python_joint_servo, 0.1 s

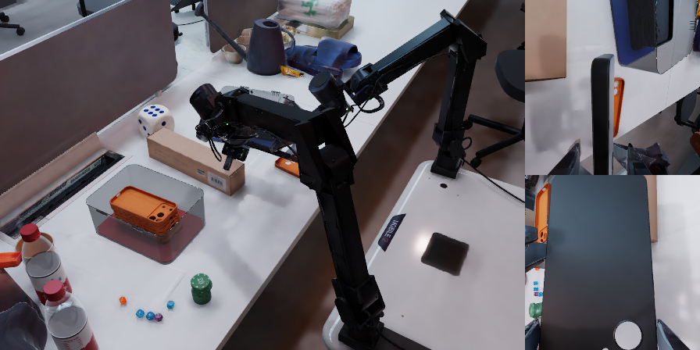R joints 43 92 60 -5 1 58, 339 17 139, 56 55 -62, -3 -74 -67, 81. L joints -18 110 98 -49 37 -32, 408 62 170, 15 -70 -70, 3 -71 71, 34. Camera -120 866 853, 40 -66 -63, -85 -52 0
right.servo_j([0.755, 1.614, 1.047, -0.088, 0.016, 1.004])
right.gripper.move(0.081)
left.servo_j([-0.312, 1.919, 1.709, -0.863, 0.643, -0.557])
left.gripper.move(0.034)

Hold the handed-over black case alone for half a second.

right.servo_j([0.755, 1.613, 1.051, -0.080, 0.006, 1.005])
right.gripper.move(0.067)
left.servo_j([-0.318, 1.935, 1.701, -0.835, 0.646, -0.566])
